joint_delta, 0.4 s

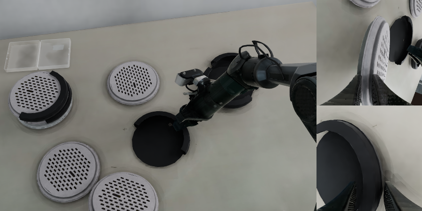R joints 6 120 -65 46 50 -55, 342 -145 27, -4 57 -82, 44 -73 -52, 33. L joints -96 86 -15 -86 -44 -62, 109 67 85, 63 -44 -64, 52 -38 77, 14. Camera 7 -28 709, 50 -8 -86, -16 -99 0

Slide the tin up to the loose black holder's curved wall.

R495500491502515499501 L500500500500500500486
